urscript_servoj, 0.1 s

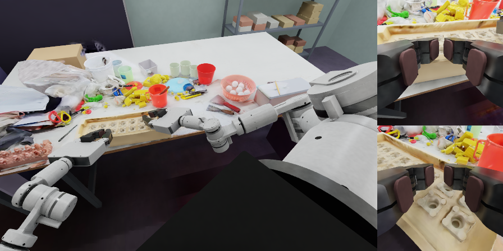R joints 131 -44 6 101 -23 -48 -85, 714 -338 93, 88 14 -45, 14 -99 -3, 27. L joints -115 -97 147 -74 2 35 -25, 750 -120 103, 63 -61 -47, -70 -72 1, 22. Torso joints 328. Base. Head -42 48. Camera 45 -42 785, 50 -45 -74, -67 -74 -1
servoj([2.2816, -0.7747, 0.1108, 1.7644, -0.3989, -0.8353, -1.4884]) # right
rq_move(186) # right
servoj([-2.0109, -1.6987, 2.5742, -1.2955, 0.0420, 0.6031, -0.4355]) # left
rq_move(200) # left
set_torso([0.328])
set_base([0.000, 0.000, 0.0000])
set_head([-0.7355, 0.8360])

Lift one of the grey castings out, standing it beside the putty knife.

servoj([2.2601, -0.7860, 0.1401, 1.7515, -0.4005, -0.8267, -1.5073]) # right
rq_move(187) # right
rq_move(201) # left
